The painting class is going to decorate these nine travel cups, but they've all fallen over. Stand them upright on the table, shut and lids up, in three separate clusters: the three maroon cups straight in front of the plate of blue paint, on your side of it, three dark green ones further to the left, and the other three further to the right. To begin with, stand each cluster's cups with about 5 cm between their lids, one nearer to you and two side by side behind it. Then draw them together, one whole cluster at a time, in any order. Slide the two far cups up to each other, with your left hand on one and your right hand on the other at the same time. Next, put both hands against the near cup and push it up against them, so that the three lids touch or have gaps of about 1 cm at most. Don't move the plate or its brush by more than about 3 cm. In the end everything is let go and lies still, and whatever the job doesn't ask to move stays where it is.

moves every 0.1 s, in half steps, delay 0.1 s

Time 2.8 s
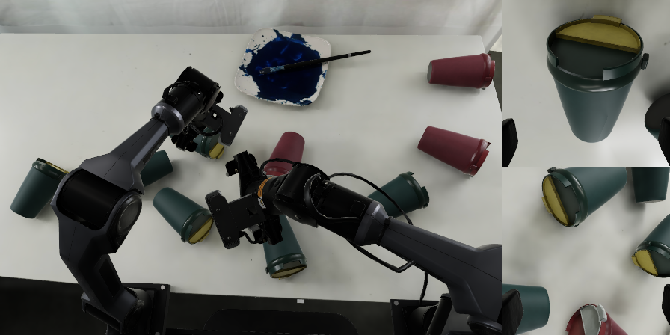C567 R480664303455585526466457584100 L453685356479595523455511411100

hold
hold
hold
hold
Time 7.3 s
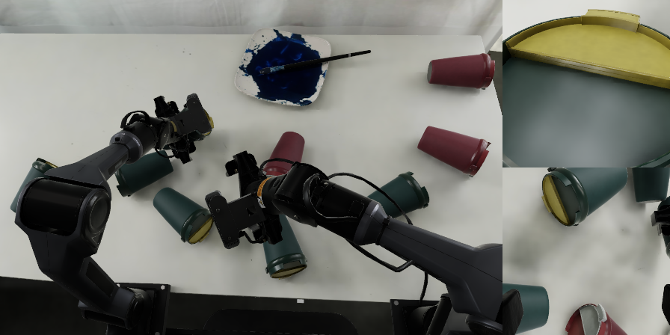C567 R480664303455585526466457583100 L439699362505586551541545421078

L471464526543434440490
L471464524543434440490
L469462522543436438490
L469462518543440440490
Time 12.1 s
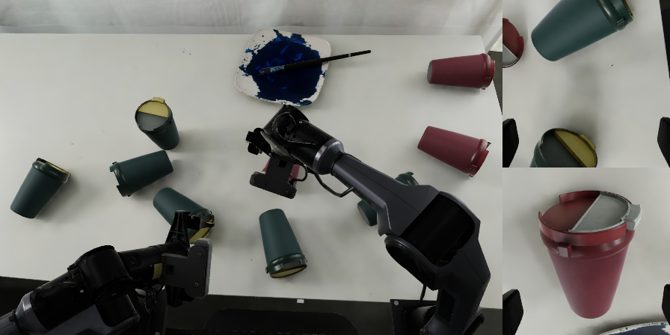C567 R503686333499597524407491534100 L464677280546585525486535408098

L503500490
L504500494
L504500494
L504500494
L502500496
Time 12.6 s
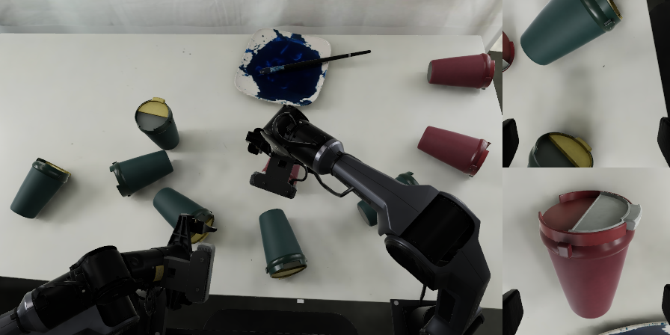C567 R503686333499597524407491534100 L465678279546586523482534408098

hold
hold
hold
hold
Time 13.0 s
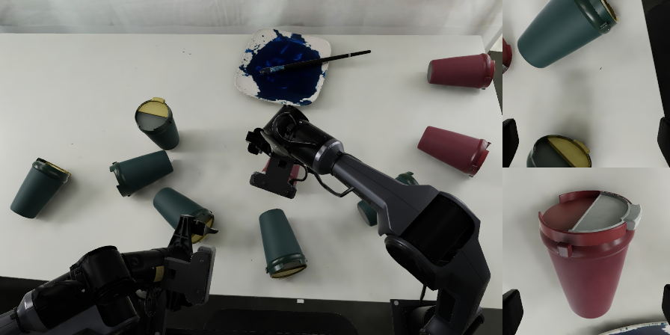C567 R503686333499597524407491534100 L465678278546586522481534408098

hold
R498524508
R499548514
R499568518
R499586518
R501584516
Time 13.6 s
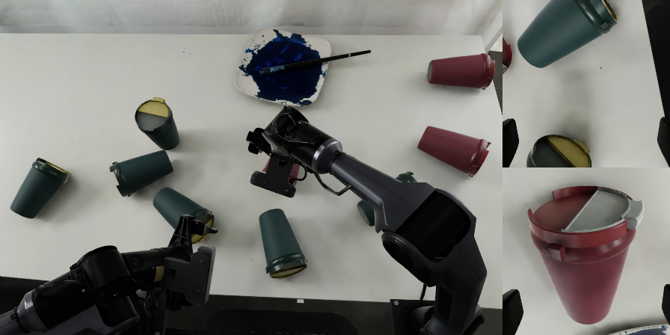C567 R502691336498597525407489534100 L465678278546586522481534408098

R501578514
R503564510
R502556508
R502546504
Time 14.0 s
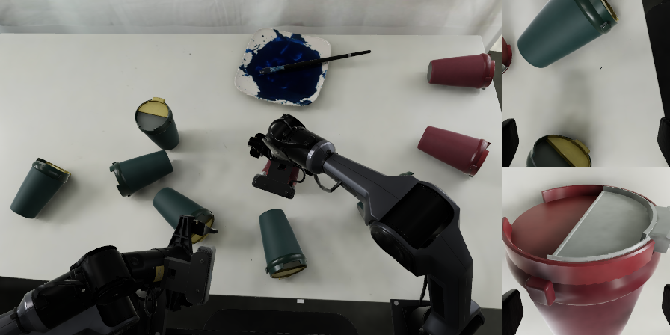C567 R502700338498597525406490533100 L465678278546586522481534408098

R502538502
R502530498
R504524496
R504520496498502498487
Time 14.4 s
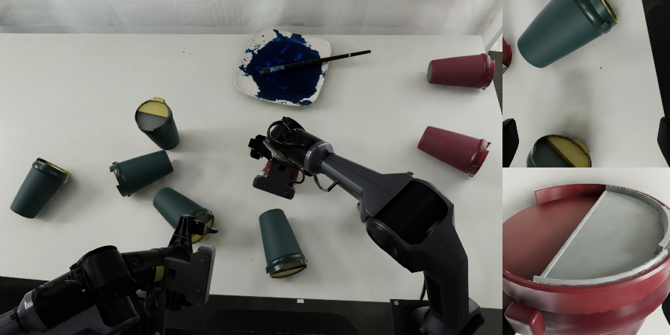C567 R502704339498597525406490533100 L465678278546586522481534408098

R504518496498502498487
R504518496498502498493
R504518494
R502516496
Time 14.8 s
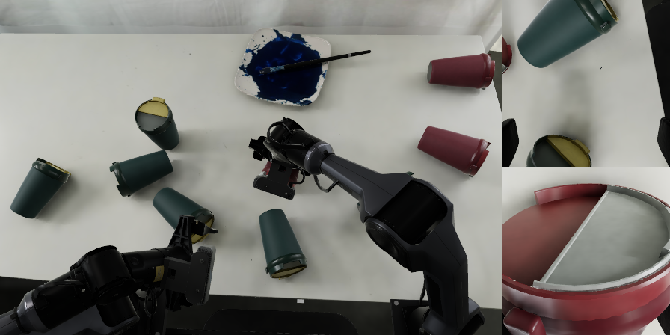C567 R503705339498597525406490533088 L465678278546586522481534408098

R500510496
R500504498498500500473
R500500500500498500473
R498498500500498500484
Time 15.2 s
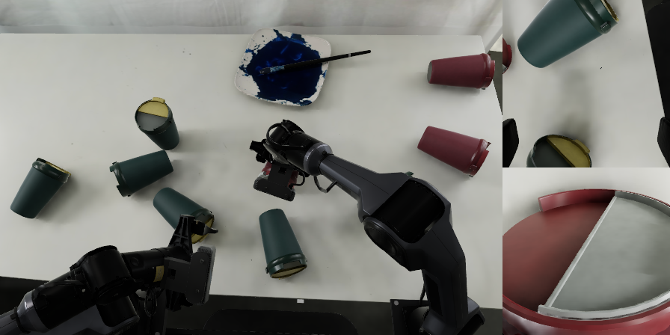C567 R503706339499597524406491534078 L465678278546586522481534408098

R500500500500500500484
R500500500500500500484
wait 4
R498484500502504502490
R498468502502508506490
R501458510509522516490
R501450518515534525490
R502450530522550539490
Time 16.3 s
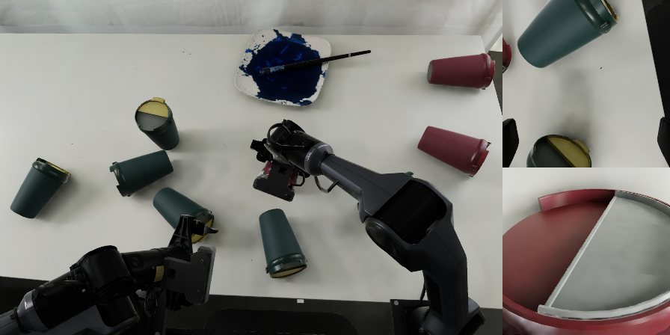C567 R503705338498597525409489539078 L465678278546586522481534408098

R500454542527560549490
R505460548527566555490
R507462550527566559490
R509460550526564565490
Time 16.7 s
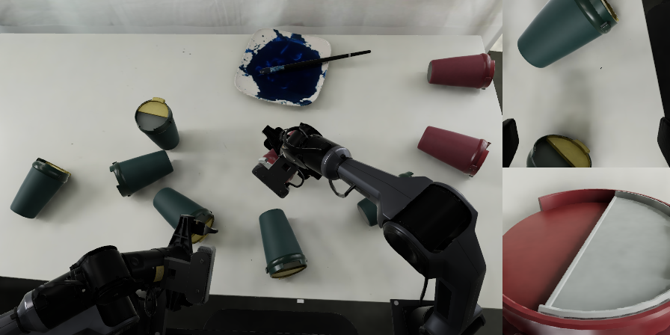C567 R505703343488592537431465563078 L465678278546586522481534408098

R509456550524564567490
R511452551520560571490
R513450555518558573490
R511448557514554577490
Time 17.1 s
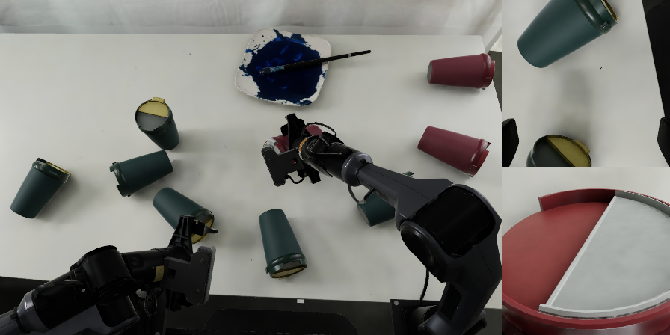C567 R508702349476582552472443578078 L465678278546586522481534408098

R511446557512554579490
R511448553507548582490
R513450551501548586490
R512452543493542591490
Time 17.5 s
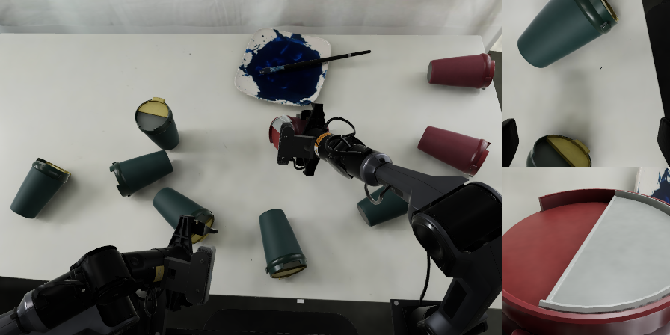C567 R512698357464568564519439577078 L465678278546586522481534408098

R510454539491536591490
R508458534491530587490
R508460528491526583490
R509466524492522575490
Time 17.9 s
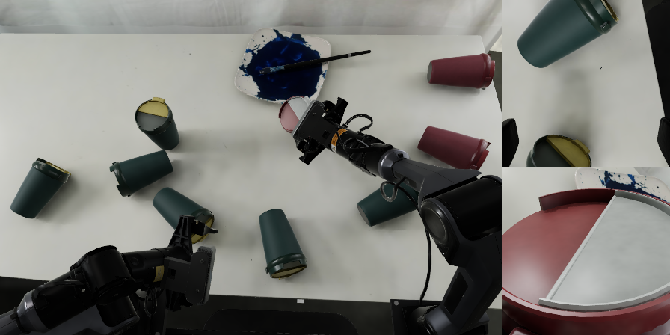C567 R515694362452554569560462571078 L465678278546586522481534408098

R511470519492518569490
R509478518495514556490
R509488516499510548490
R505496512502506532490
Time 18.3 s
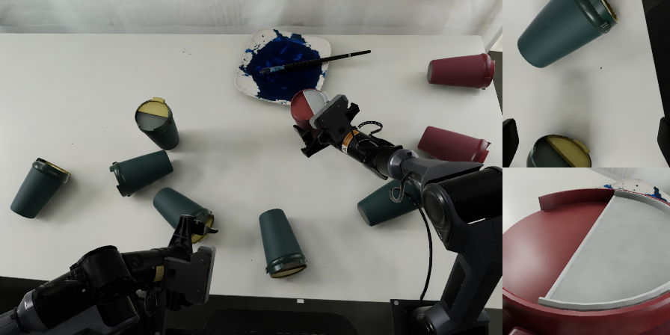C567 R518694365444542572576491564078 L465678278546586522481534408098

R502502508503504520490
R500500506503504512490
R500500504502504506490
R502500504
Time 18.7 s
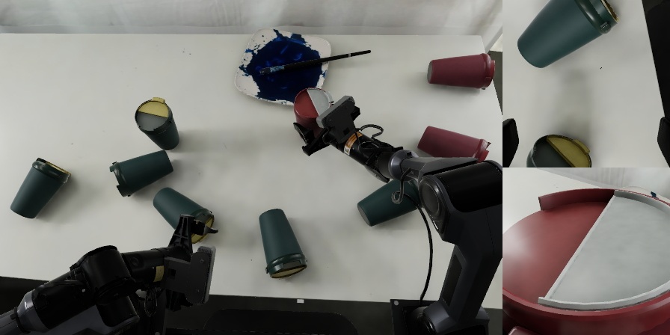C567 R518694366441535573578499563078 L465678278546586522481534408098

hold
hold
hold
R502498502502500500523 L512498501500510508500
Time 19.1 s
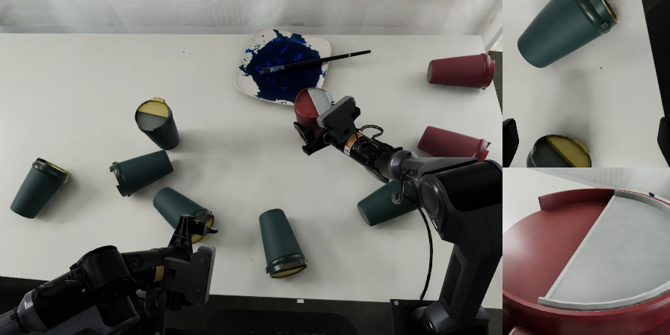C567 R518694366442534574578499562078 L465678278546586522481534408098

R502500500500500500523 L524498505503520514500
R500498500500500500517 L545502512505538524500
R500496500 L559506515508552532500
R509492489 L575512520510566538500
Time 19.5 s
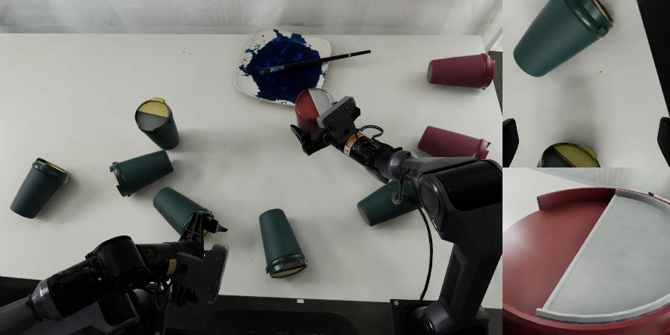C567 R519695366442534574578499562099 L470678280541590517468532411098

R517486477 L585514523510576541500
R536478454494502500500 L587510523512582541500
R549466439490504499500 L585508523512584541500
R564482434472520494500 L577508522512578537500
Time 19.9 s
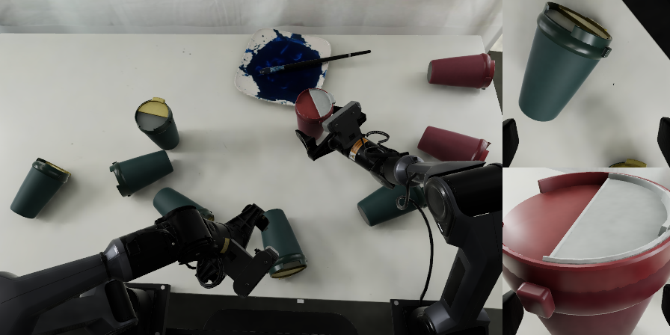C567 R523695361443537574579500561099 L485680284525597508429524434098

R579508436451536489500 L569514520510572536500
R602520460443556489500 L547530513508556530500
R617520486443568491500 L531542510505542522500
R629502515454578497500 L512532505505524514500
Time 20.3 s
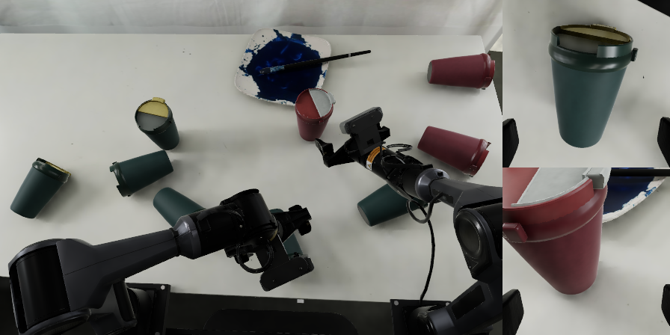C567 R536695353461558572590508542099 L497683287511599505407512465098

R634484539462586502500 L504516502504514508500
R637462559473588512500 L502502500504506502500
R636452567477590517500
R630448571481588527500
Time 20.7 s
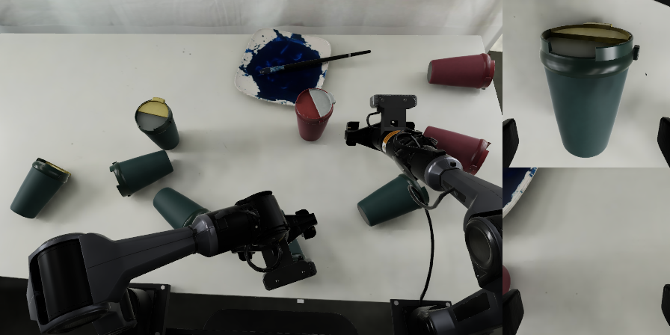C567 R557694359494573568599513495099 L498686288507600506405508471098

R626454569482586533500
R624460567486584541500
R620462566488582545500
R620464562493580548500
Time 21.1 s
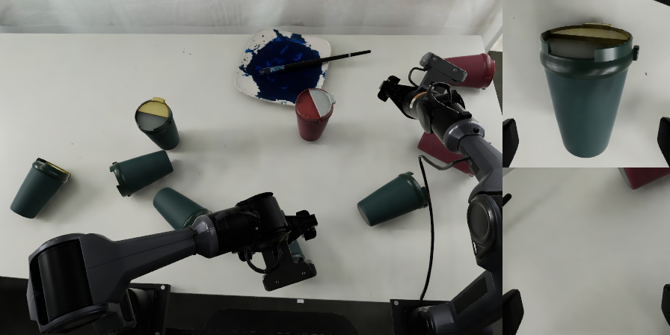C567 R578687371511579560582527449099 L498686288506600506404508472098

R617466558495580550500
R619472552497578552500
R621476545499576554500
R614488538501570552500
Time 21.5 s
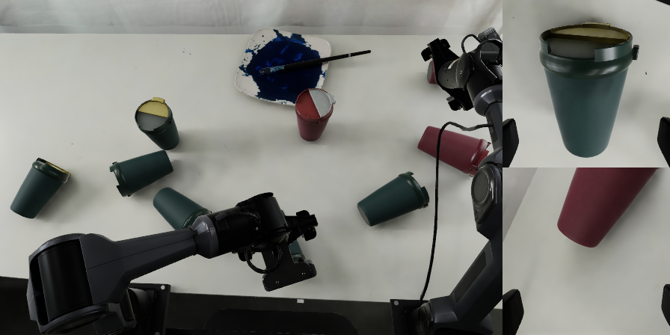C567 R598683382514584552542543420099 L498686288506600506404508472098

R608498532503564548500
R582514528502548536500
R560526527501534526500
R531518516501518514500
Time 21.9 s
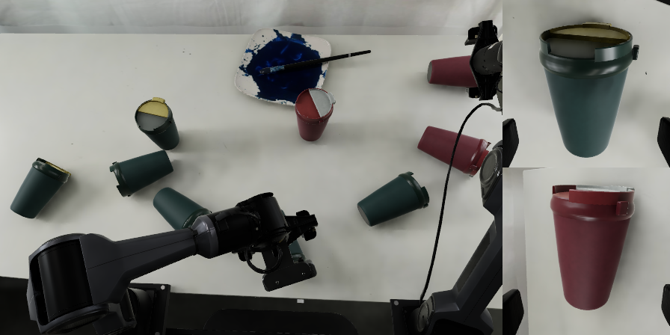C567 R616685388511586549501549413099 L498686288506600506404508472098

R512504507500510506500
R500492502
R500486502
R500486502
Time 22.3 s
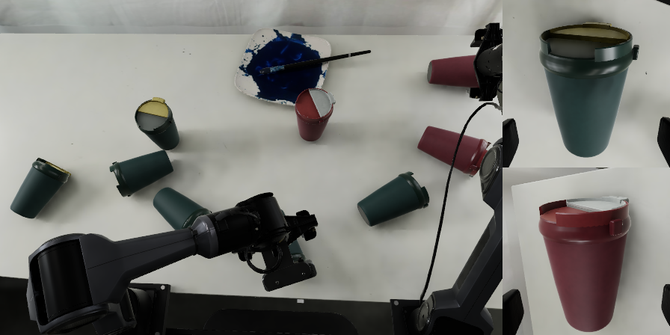C567 R618688389510587548494549413099 L498686288507600506404508472098

R500486502
R500488500
R498492500
R500496500
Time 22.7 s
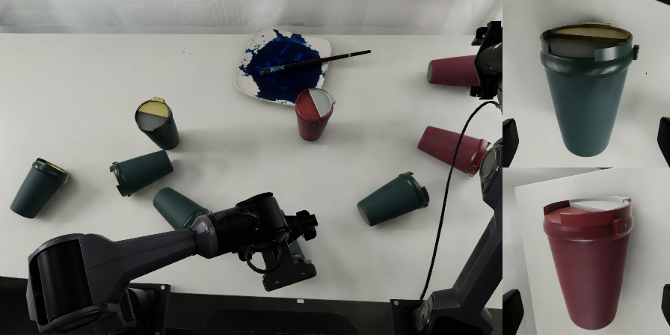C567 R618687389510587549493549413099 L498686288507600506404508472098

R500496500
hold
hold
L504524504
L506548506
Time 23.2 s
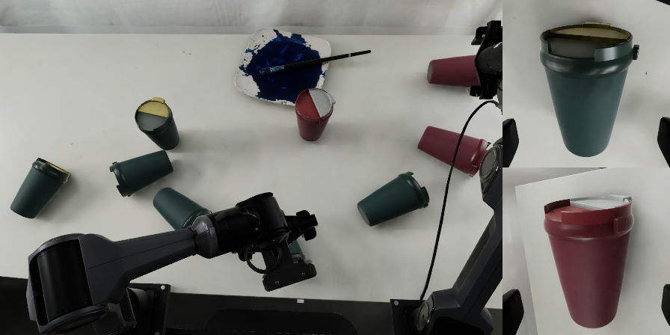C567 R618687389510587549493549413099 L498686288507600506404508472098

L508570508
L509582510
L506578508
L504572508
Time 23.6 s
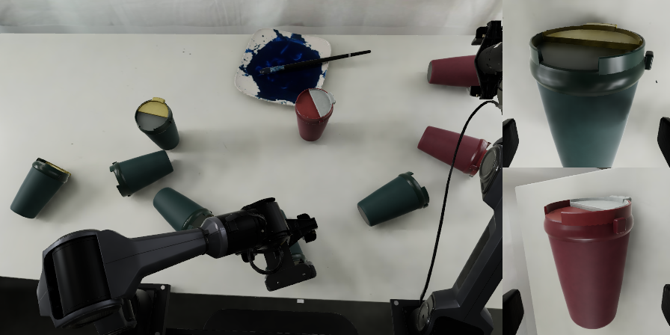C567 R618687389510587548493549413099 L499695288507600506404508473098

L504560508
L502552506
L500540506
L498534504
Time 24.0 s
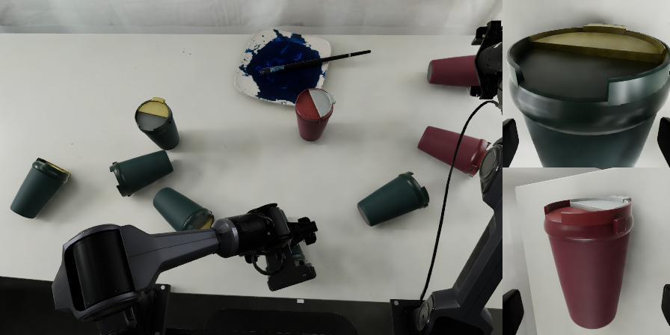C567 R618687389510587548493549413099 L499703289507600506404508473098

L498524504
L498518504
L498514504498498502488
L496512502498498502488
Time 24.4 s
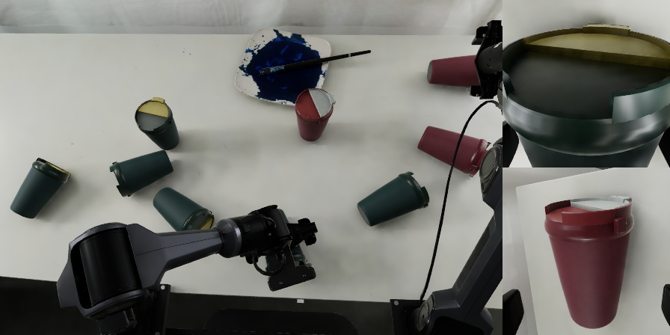C567 R618687389510587549493549413099 L499706289507600507404509473096

L496512502498500502493
L498510502
L498510502
L498506500
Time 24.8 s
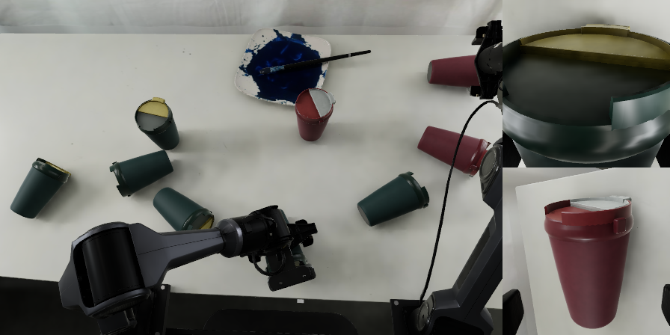C567 R618687389510587549493549413099 L499707289506600506404508473087

L500502502500498500473
L500500500500498500473
L498500500500498500482
L498500500500500500483
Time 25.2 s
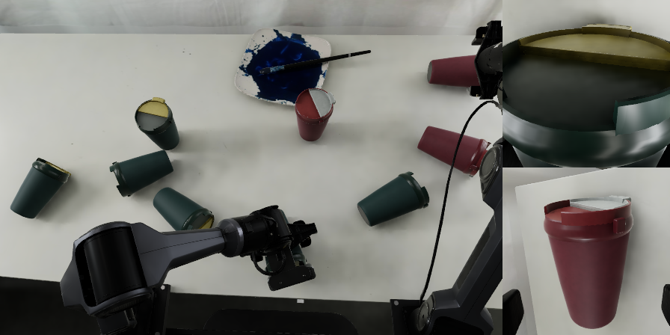C567 R618687389510587548493549413099 L499707289506600506404508473078

L500500500500500500483
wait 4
L504484502500496498490
L508468502500494496490
L527448517503480490490
L548426531507468480490
L577414556508450466490
L590414573512438457490
L599422589509430451490
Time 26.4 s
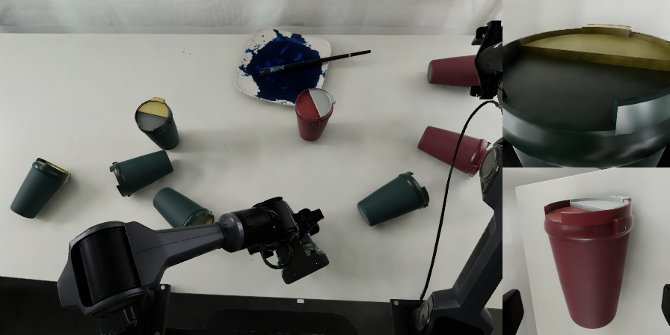C567 R618687389510587549493549413099 L506700294514599510412517456078

L603432596509428447490
L610442604507430444490
L612444608507430440490
L618448614506434436490
